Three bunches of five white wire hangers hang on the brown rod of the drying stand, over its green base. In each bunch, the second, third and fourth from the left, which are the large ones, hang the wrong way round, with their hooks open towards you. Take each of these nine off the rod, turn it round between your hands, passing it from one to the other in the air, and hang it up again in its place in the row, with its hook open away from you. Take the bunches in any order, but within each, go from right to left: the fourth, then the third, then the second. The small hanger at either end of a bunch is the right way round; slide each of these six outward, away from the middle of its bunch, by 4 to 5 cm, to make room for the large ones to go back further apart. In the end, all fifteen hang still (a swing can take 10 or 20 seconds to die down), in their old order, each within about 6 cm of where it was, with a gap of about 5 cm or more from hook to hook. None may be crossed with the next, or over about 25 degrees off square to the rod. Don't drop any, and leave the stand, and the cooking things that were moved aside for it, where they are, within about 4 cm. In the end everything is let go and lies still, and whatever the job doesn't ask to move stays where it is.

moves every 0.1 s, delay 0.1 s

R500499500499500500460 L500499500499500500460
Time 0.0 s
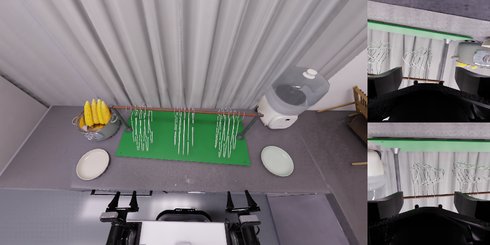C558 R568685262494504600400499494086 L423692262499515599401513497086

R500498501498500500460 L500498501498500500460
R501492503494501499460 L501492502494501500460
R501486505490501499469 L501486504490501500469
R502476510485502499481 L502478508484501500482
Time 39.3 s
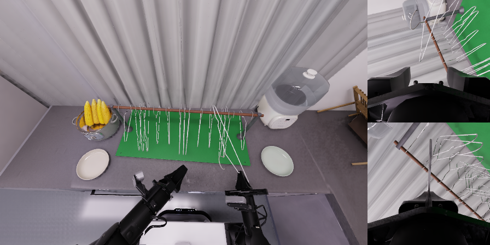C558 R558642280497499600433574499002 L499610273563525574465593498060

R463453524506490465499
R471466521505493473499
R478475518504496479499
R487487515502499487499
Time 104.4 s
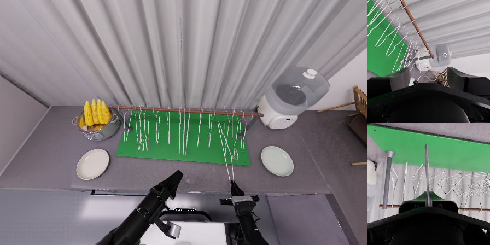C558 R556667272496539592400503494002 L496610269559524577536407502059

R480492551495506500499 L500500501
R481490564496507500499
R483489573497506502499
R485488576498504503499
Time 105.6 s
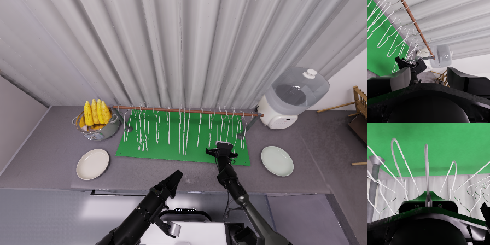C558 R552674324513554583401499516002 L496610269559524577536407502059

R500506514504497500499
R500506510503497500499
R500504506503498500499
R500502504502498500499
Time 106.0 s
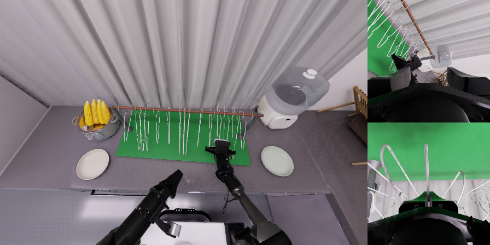C558 R553682329514555582401501517002 L496610269559524577536407502059

R499494502503498501499
R499491500503497501499
R499490499503497501499
R499490499503498501499
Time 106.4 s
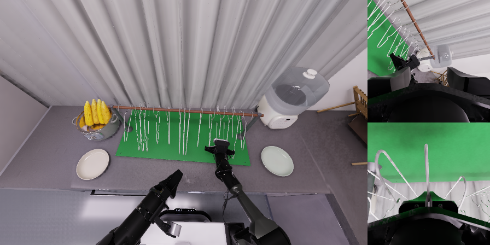C558 R552682329514555583401500517002 L496610269559524577536407502059

R500490498503498501499
R500490498503498500499
R499491498503498500499
R499491498
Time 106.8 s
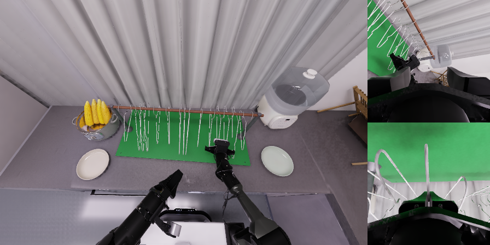C558 R553682329514554583401500516002 L496610269559524577536407502059

R499491499
R499492500
R500494500
R500496500
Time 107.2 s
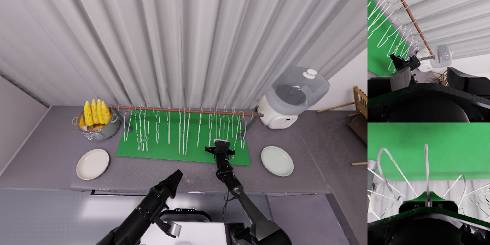C558 R552681329513553584401500515002 L496610269559524577536407502059

R500498500
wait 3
R501500501
R503500501
R503500501
R502501501
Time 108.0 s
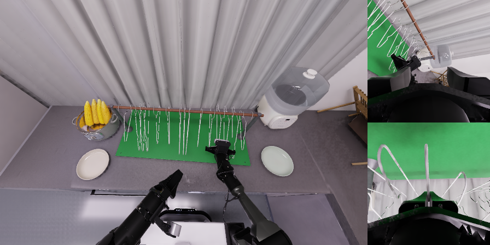C558 R553680329513552584401499515002 L496610269559524577536407502059

R501504501499500500499
R500506501498500500499
R500508501
R500510501497501499499
R500509501
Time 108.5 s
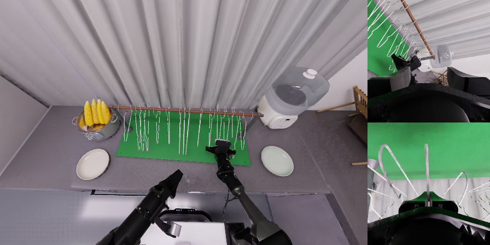C558 R553681329512553584401499515002 L496610269559524577536407502059

R500508501
R500506501498500499514
R500505501498500499512
R500505501498500499508
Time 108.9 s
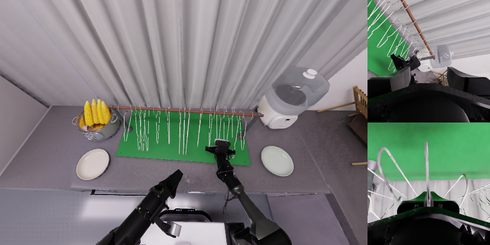C558 R553682329513553584401500515013 L496610269559524577536407502059

R500504501
R501503500
hold
R501499499
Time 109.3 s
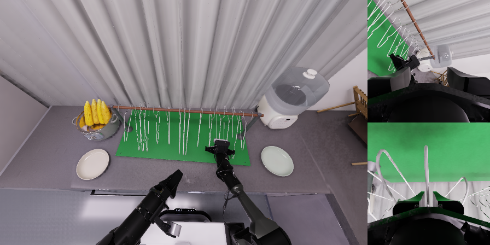C558 R553683330513554583401500515013 L496610269559524577536407502059

R500497498
R499490495
R497484493
R494474489502499501500
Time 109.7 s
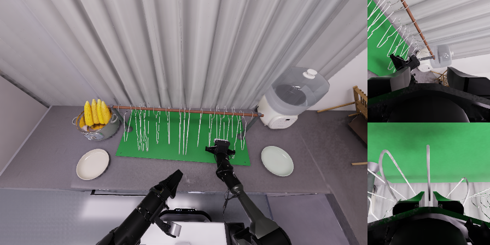C558 R553682329514555582401501516013 L496610269559524577536407502059

R492466485503498501500
R485460486505497501508
R479457488506496500508
R471461491507495500500
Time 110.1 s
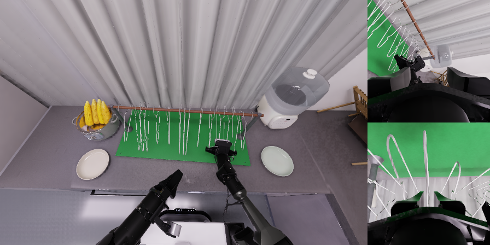C558 R550671325513553584401500515020 L496610269559524577536407502059

R466464493506495499500
R459479498503496499500
R455491503501497499500
R448498507500497500500
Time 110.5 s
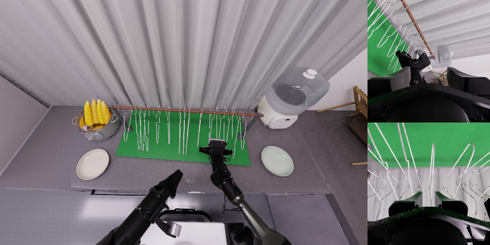C558 R537662323509550586401500510020 L496610269559524577536407502059

R444498508500498502500
R442494507502498503500
R442493506503499503500
R450496506502500502500
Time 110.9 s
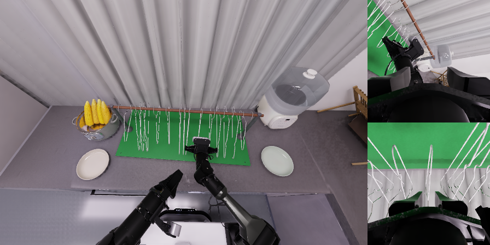C558 R518663325506552585400498508020 L496610269559524577536407502059

R457499506
R471501506501501500500
R481503505
R491501503501500499500
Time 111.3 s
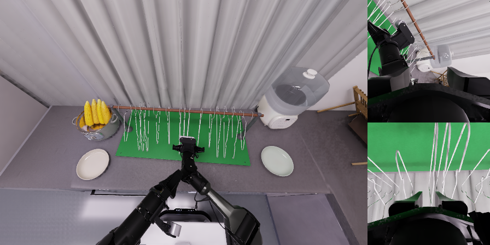C558 R506666327506553584400498509020 L496610269559524577536407502059

R496498502
R499494501
R500491500503500500500
R500489500503500500500
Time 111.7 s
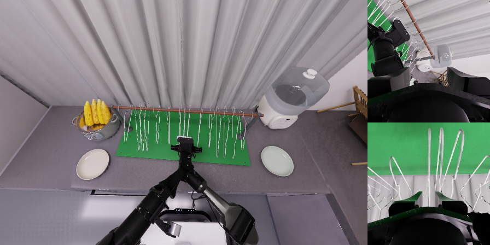C558 R504669328507555583400499509020 L496610269559524577536407502059

R500489500503500500500
R500489500503499500500
R501489500504499500500
R501490500503499500500
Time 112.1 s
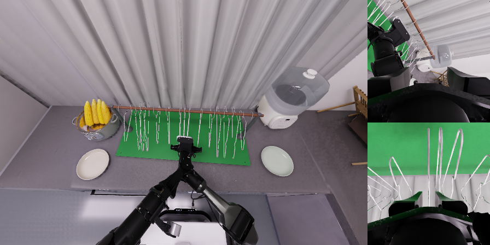C558 R504669328508555583401499510020 L496610269559524577536407502059

R501491499503499500500
R500493499
R499496500
hold
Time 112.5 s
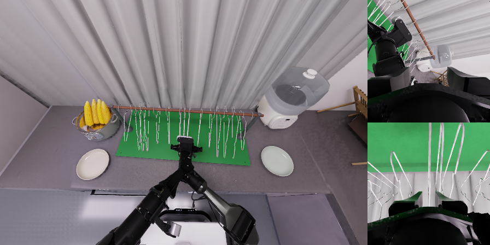C558 R504667328508553585400499510020 L496610269559524577536407502059

hold
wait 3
R500503501
R500505501
R501511503
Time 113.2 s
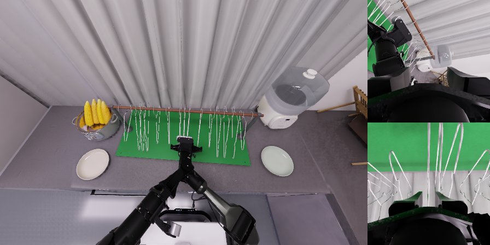C558 R504667328507552585400499509020 L496610269559524577536407502059

R501516505499500499500
R501521509
R502525512
R503527514
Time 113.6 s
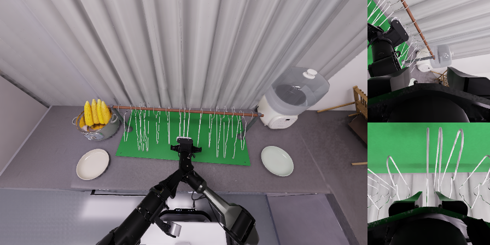C558 R504672329506552585400499508020 L496610269559524577536407502059

R504526513
R504519510
R504514508
R504509505
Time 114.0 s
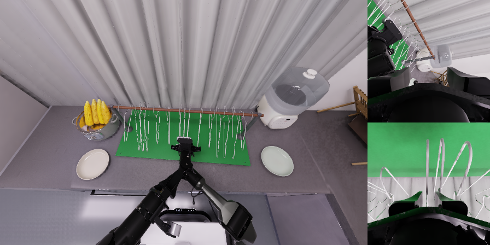C558 R504677332506552585400499508020 L496610269559524577536407502059

R504506503
R505505502
R505505502
R505505502
R505505502498502500500
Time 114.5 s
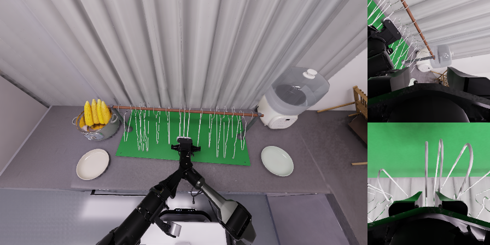C558 R503678332506552585400499507020 L496610269559524577536407502059

R504504502
R503503501
R501501500
R501500499
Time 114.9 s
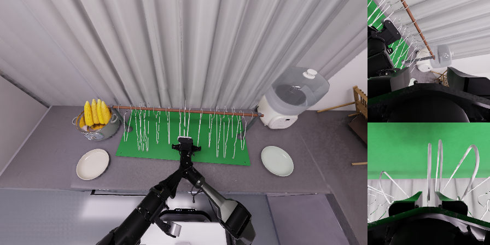C558 R504680333507553584400499509020 L496610269559524577536407502059

R501498500
R501497500
R501497500
R500498500
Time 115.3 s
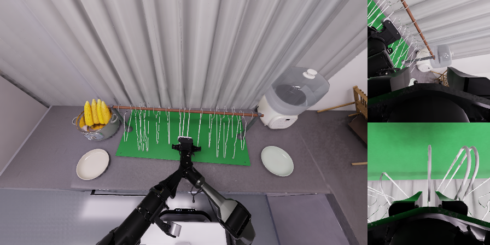C558 R505680333507554584400499509020 L496610269559524577536407502059

hold
hold
hold
hold
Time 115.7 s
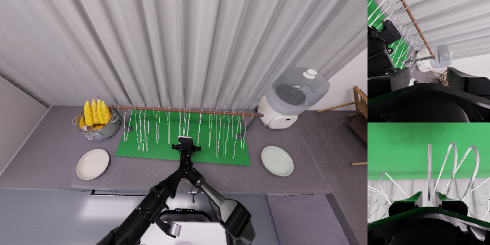C558 R505679333507554584400499509020 L496610269559524577536407502059

hold
hold
hold
hold
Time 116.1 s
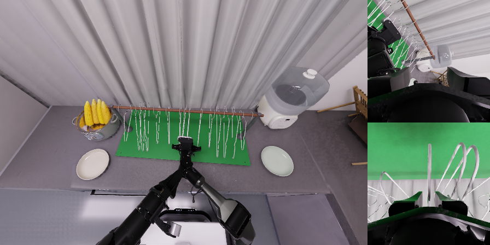C558 R505679333507554584400499509020 L496610269559524577536407502059

hold
hold
hold
hold
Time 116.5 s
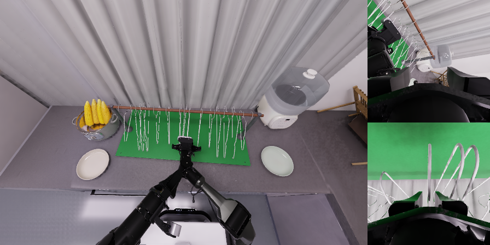C558 R505679333507554584400499509020 L496610269559524577536407502059

hold
hold
hold
hold
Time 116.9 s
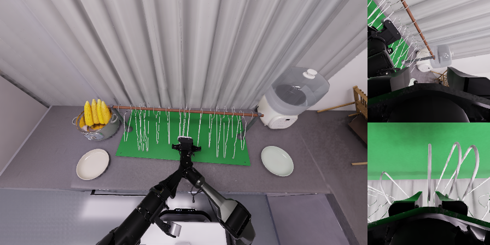C558 R505679333507554584400499509020 L496610269559524577536407502059

hold
R500500500500500500479
R500500500500500500479
R500500500500500500492
